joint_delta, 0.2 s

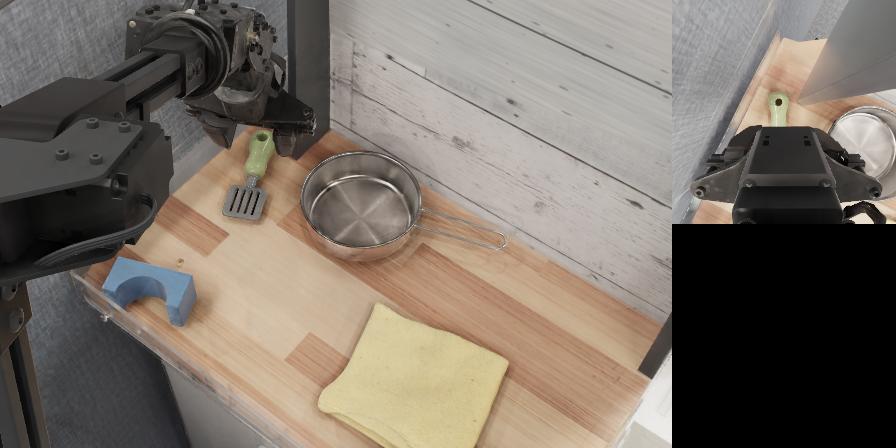R joints 27 21 10 6 42 -1, 350 193 64, 28 15 -95, 45 -89 -1, 37. Camera 12 -154 596, 47 37 -81, 62 -79 0

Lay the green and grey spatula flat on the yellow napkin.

R506516492498507498499
